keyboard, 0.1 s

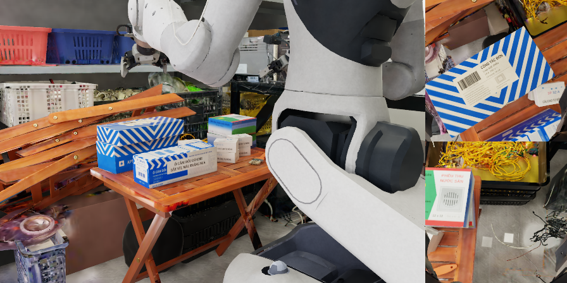R 216 67 1401, -57 57 58, 71 -1 70, 126. L -213 46 1150, -22 67 71, 95 0 30, 126. Camera 334, 0 22 97, 100 0 0

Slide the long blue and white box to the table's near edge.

L> d6 f8 s7 k2 e3
